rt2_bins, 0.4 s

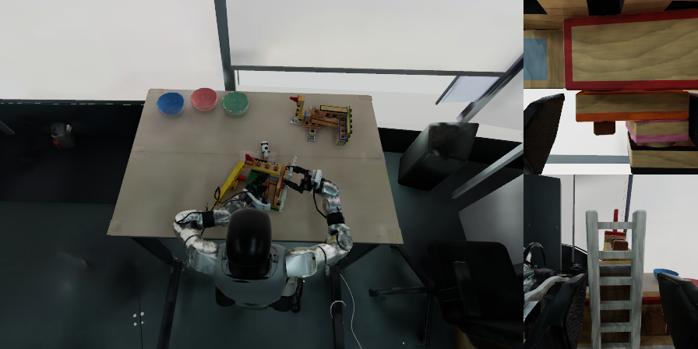R 317 -107 238, 23 93 28, 96 -26 8, 51. L 335 -39 161, 74 -68 1, 1 -1 -100, 81. Camera -180 -18 1139, 48 0 -88, 4 -100 2

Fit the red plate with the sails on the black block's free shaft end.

0 127 123 131 128 128 128 91 113 139 129 130 128 126 1
